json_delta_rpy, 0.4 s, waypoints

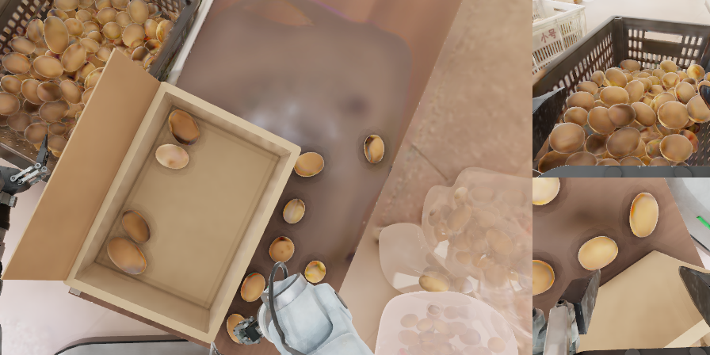R 198 -234 160, -23 16 -96, -57 78 26, 67. L 543 207 103, 95 -16 -27, -16 -99 0, 101. Camera 437 -155 1000, 2 -12 -99, 0 -99 12

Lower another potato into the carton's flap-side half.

{"right": {"position": {"x": -60.1, "y": 12.8, "z": -103.1}, "rotation": {"roll": -3.8, "pitch": 3.9, "yaw": -9.5}, "grip": 0.68}}
